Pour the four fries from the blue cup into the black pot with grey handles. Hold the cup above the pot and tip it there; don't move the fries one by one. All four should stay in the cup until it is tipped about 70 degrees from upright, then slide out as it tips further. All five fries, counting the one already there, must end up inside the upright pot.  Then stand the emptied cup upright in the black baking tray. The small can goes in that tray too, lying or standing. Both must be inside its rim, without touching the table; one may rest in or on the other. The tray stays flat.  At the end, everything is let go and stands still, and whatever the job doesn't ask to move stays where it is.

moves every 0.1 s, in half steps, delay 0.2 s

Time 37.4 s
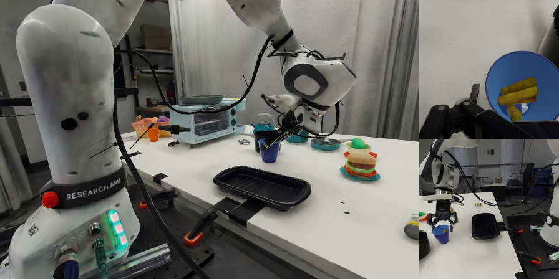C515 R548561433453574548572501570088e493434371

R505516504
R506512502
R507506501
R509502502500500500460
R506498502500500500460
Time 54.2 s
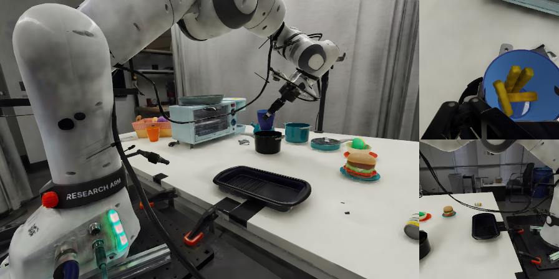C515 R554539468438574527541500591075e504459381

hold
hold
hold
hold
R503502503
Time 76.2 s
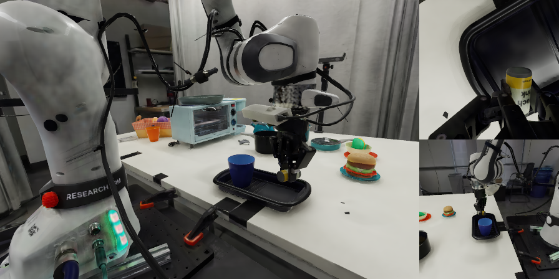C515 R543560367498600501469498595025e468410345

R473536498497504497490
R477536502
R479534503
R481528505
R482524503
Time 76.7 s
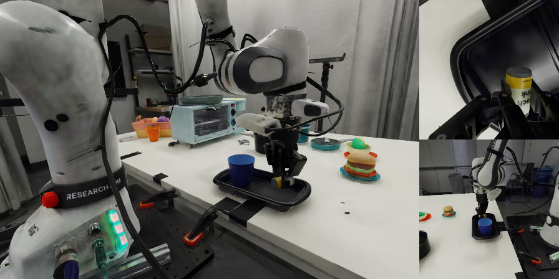C515 R540566367500600501471499596025e470411346

R485516503
R486516501
R486516501
R486514501
R486510501
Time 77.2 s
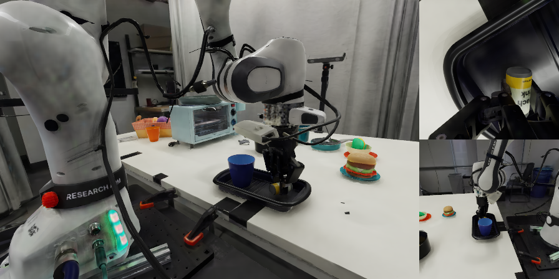C515 R539570367500600501471499596025e474413348

R487506503
R489502501
R489500501
R489498501
R491498498
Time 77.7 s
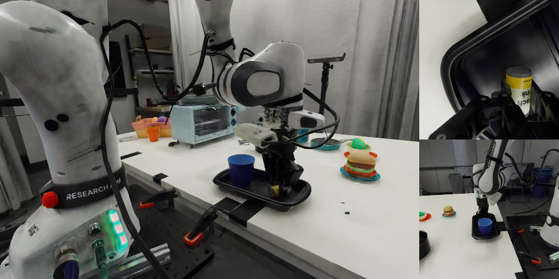C515 R539571368500600501471499596025e475414348

R494498495
R498496493
R500496494
R498496496
R497496497
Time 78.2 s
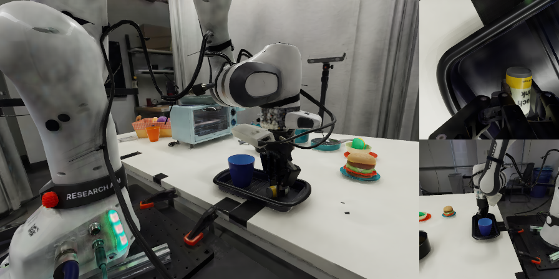C515 R538572368500600500471500596025e475414349

R498496499
R497496500
R500496500
R500496500
hold
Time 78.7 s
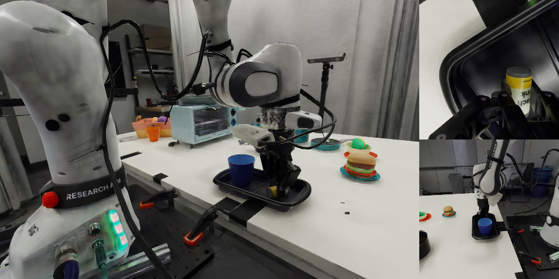C515 R538571367500600500471500596025e475413348

hold
hold
hold
hold
R500500500500500503518
R500500500500500503518
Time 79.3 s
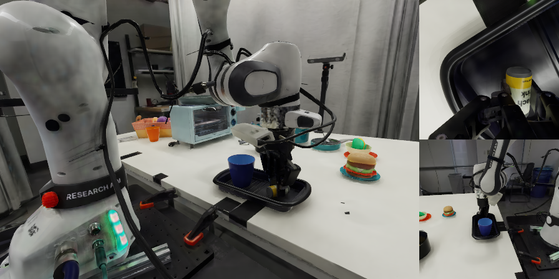C515 R538571368500600500471500596026e474413348

R500500500500500503518
R500500500500500503511
R500476500
R502450501
R503406503
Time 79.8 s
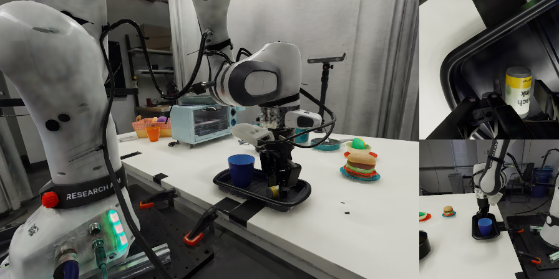C515 R537571367500600500471500596044e473413348

R504370501
R503346500501500498540
R501334496500500497540
R500380494500500497540
R498428493500502497532
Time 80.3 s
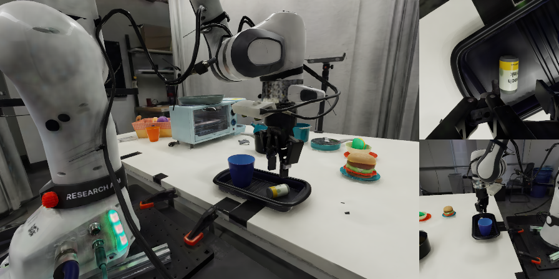C515 R538554368498600500471499596051e461408343

R498472493498502499524
R498500493497502500515
R500510494497502500507
R502510494
R504508495
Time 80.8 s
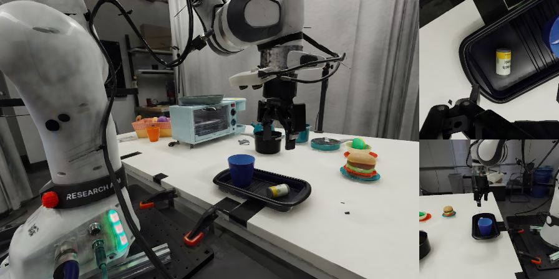C515 R537541368499600501470499595088e447406339

R505506497
R507506498
R507504498
R507502501
R509500502
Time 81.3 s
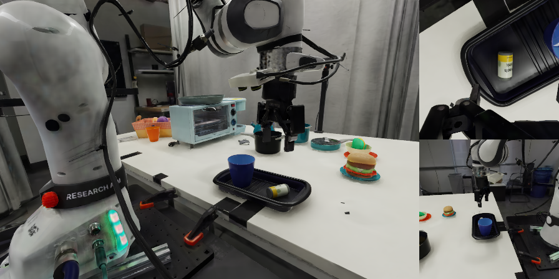C515 R537542368499600500471500596088e447406339

R506500502
R506500502
R503500503
hold
hold
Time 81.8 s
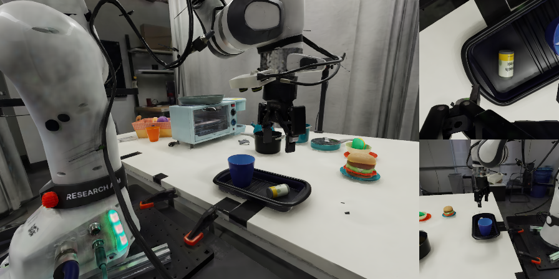C515 R537542367500600500471500596088e448406339

hold
hold
hold
hold
hold
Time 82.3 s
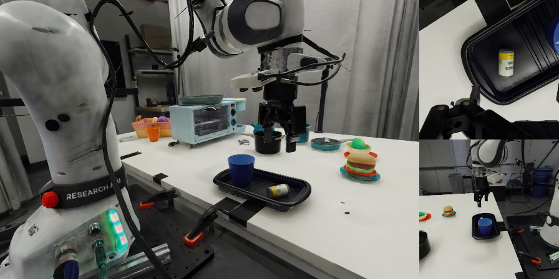C515 R538542368500600500471500596088e448406339

hold
hold
hold
hold
hold
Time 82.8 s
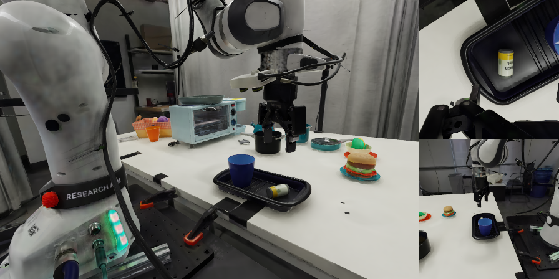C515 R538542368500600500471500596088e448406339

done
